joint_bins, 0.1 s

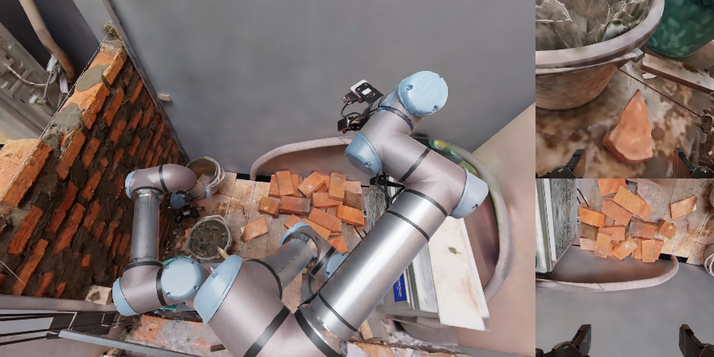R joints 45 -127 110 -94 -70 -41, 372 -292 1044, 50 -1 -87, -1 100 -1, 88. L joints 102 7 68 -132 -85 -13, 423 495 74, -54 -3 -84, -36 91 20, 88. Camera -108 -19 1615, 49 0 -87, -2 -100 -1

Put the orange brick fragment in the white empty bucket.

128 128 128 128 128 128 255 128 129 128 127 128 128 255
